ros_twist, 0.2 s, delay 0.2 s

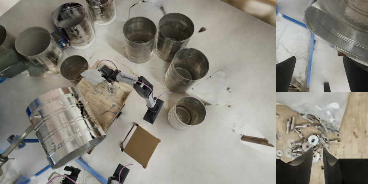R 453 -344 94, 57 -7 -82, -13 -99 -1, 18. L 275 352 305, 83 -2 -56, -2 -100 0, 87. Camera -9 -16 1324, 14 -27 -95, -88 -48 0

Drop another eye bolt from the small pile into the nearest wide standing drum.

right_twist: {linear: {x: 0.039, y: 0.113, z: -0.043}, angular: {x: 0.00, y: -0.01, z: 0.19}}
right_gripper: {position: 0.018}
left_twist: {linear: {x: 0.000, y: 0.000, z: 0.000}, angular: {x: 0.00, y: 0.00, z: 0.00}}
left_gripper: {position: 0.087}
